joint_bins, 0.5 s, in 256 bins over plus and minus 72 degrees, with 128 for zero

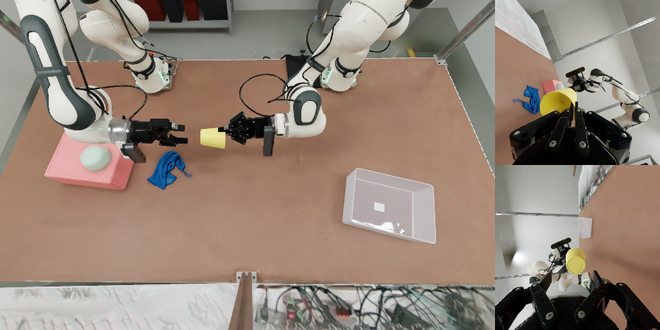R joints 17 8 -11 -131 89 100 -49, 485 -195 313, -2 98 -18, 1 -18 -98, 89. L joints -21 24 -20 -115 -122 121 81, 471 -73 318, 8 -100 3, -38 -1 93, 6. Camera 823 27 941, -34 -1 -94, 0 100 -2

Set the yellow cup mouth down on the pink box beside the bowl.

134 133 133 132 137 135 126 254 128 128 128 128 128 128 128 0
